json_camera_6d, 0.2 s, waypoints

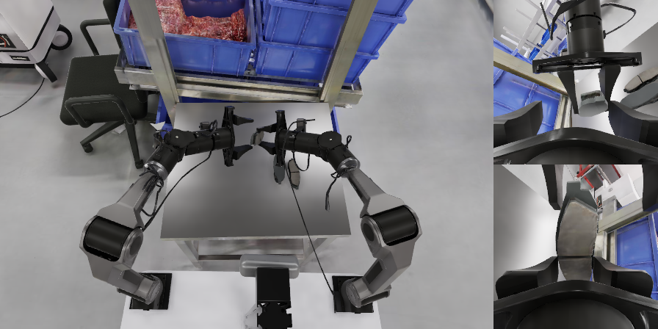R 45 -85 898, -81 -18 57, -3 -94 -35, 38. L 2 -85 836, 83 -19 53, -3 92 38, 71. Camera 948, 2 -47 -88
{"right": {"position": [0.045, -0.085, 0.898], "rotation": [-0.592, 0.297, -0.749, -0.033, -0.938, -0.345], "gripper": 0.038}, "left": {"position": [0.002, -0.085, 0.836], "rotation": [0.560, 0.334, -0.758, -0.034, 0.924, 0.382], "gripper": 0.071}}

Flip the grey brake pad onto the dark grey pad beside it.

{"right": {"position": [0.040, -0.096, 0.871], "rotation": [-0.551, 0.297, -0.780, 0.024, -0.929, -0.371], "gripper": 0.000}, "left": {"position": [0.011, -0.085, 0.839], "rotation": [0.551, 0.326, -0.768, -0.029, 0.927, 0.373], "gripper": 0.072}}
